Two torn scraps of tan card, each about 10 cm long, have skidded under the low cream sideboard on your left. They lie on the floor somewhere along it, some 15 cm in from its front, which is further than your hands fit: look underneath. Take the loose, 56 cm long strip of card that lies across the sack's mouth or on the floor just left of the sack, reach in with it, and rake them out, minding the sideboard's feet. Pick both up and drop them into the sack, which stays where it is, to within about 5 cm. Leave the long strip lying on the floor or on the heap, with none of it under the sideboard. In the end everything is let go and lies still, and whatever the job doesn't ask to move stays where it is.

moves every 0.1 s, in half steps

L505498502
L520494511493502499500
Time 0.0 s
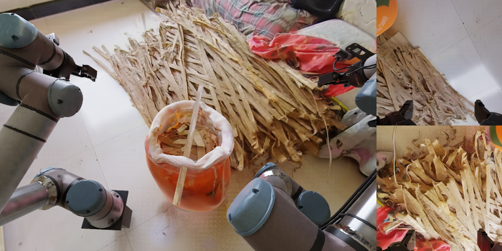C558 R628634374502586551400501502087 L405641385501589545400498507088

L544488524486506498500
L574482541477508497500
L607478557467512495500
L639476568459514497500
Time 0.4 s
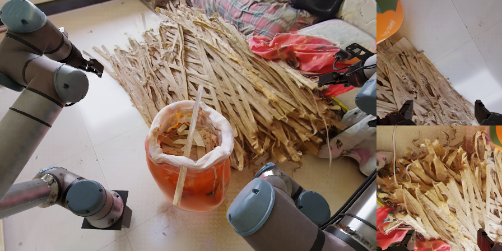C558 R628634374502586551400501502087 L413639389503593537401499510088

L670478578450516496500
L699486585442516498500
L725496584436516499500
L746512581433514502500
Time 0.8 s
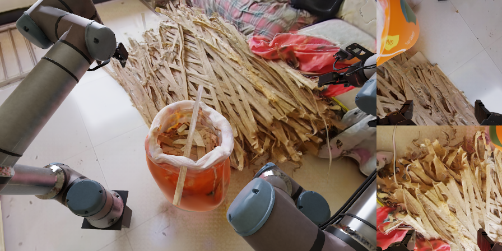C558 R628634374502586551400501502087 L435637399506599514401504517088

L694514559446510503500
L704528552445510505500
L715542542444508508500
L738558534439508510500
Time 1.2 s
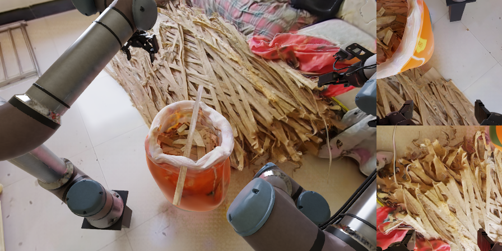C558 R628634374502586551400501502087 L461640406504599490402506520088

L692550525451506509500
L697564513449504513500
L697574502449504514500
L703588493447502518500
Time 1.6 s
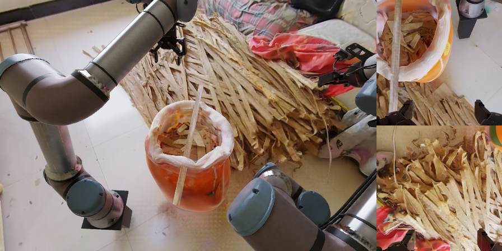C558 R628634374502586551400501502087 L485647409499595468402506521088

L703596482447502520500
L688598473452500520500
L662590470458500519500
L631578469465500516500
